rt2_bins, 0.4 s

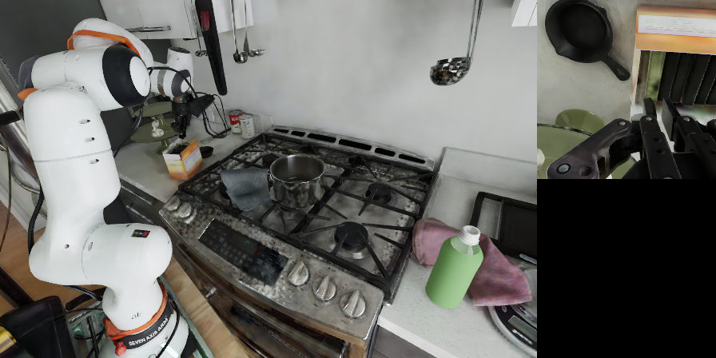R 400 558 154, -13 32 -94, -82 -57 -8, 12. Camera 53 -485 583, 49 67 -56, 76 -64 -10

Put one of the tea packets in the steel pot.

0 128 128 128 128 128 128 217
